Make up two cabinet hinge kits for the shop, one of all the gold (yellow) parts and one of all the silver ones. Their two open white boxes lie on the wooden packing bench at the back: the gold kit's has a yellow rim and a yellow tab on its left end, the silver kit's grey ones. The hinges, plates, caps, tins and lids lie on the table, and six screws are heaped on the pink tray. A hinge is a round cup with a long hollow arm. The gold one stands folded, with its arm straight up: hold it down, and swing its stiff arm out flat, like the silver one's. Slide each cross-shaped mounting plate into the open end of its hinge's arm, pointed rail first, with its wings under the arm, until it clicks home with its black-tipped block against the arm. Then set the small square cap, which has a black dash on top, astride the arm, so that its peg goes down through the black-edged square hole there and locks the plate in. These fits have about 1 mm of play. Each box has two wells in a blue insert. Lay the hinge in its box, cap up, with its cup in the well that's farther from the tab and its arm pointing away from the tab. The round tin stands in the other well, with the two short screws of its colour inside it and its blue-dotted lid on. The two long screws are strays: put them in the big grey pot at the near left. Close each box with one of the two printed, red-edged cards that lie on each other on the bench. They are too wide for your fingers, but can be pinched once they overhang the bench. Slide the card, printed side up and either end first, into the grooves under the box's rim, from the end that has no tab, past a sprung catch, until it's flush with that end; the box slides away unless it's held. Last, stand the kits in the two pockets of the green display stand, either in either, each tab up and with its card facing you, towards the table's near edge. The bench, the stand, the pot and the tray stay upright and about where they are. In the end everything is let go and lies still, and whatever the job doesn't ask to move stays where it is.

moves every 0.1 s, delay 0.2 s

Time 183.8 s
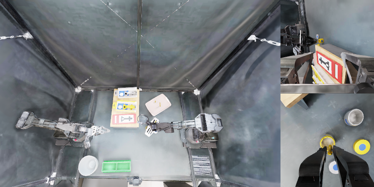C563 R526766305476595519556498583008 L450734290581559499559419499062

R495498499
R496498498
R496498499
R497498500
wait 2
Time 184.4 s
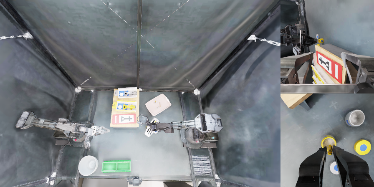C563 R525765305476595519556498583008 L450734290581559499559419499062

hold
R498502501
R498506502
R498508502
R499508501
R500505500
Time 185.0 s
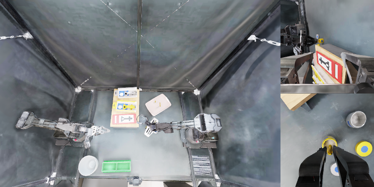C563 R524766305475595518556498583008 L450734290581559499559419499062

R502503501
R503502501500500500514
R503502501500500500506
R503502501
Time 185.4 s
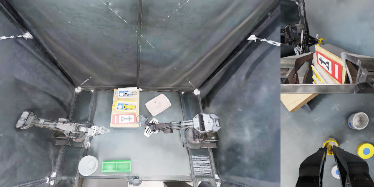C563 R523767305475595518556499583009 L450734290581559499559419499062

R504502501
R504502500
R503501500
hold
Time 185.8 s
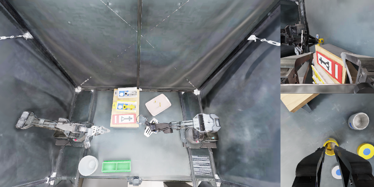C563 R523768305474595518555499583014 L450734290581559499559419499062

hold
hold
R500493500500500502500
R500486500500500503500
R502483507500502504500
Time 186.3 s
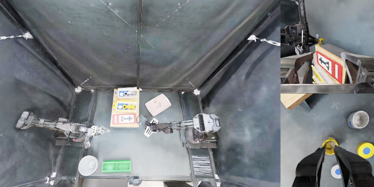C563 R524768305475595518555498583014 L450734290581559499559419499062

R507483514501505504500
R513489526499510501500
R518495534498514499500
R522500538496517496514
